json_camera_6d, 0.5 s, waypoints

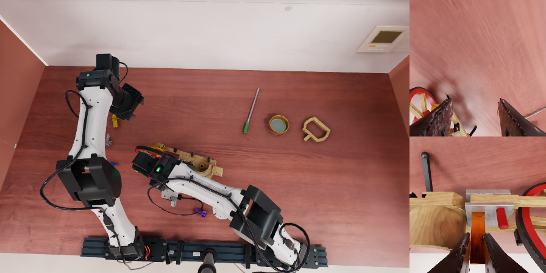R -70 107 845, 19 -4 98, -95 -26 17, 13. L -236 -97 847, 17 15 97, 56 -83 3, 43. Camera 934, -1 -38 -93
{"right": {"position": [-0.070, 0.107, 0.845], "rotation": [-0.247, 0.965, 0.085, -0.951, -0.258, 0.171], "gripper": 0.013}, "left": {"position": [-0.236, -0.097, 0.847], "rotation": [-0.809, -0.543, 0.224, 0.562, -0.826, 0.026], "gripper": 0.043}}

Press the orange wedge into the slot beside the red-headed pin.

{"right": {"position": [-0.070, 0.107, 0.845], "rotation": [-0.247, 0.965, 0.085, -0.951, -0.258, 0.171], "gripper": 0.000}, "left": {"position": [-0.289, -0.087, 0.892], "rotation": [-0.611, -0.766, 0.200, 0.788, -0.613, 0.058], "gripper": 0.043}}
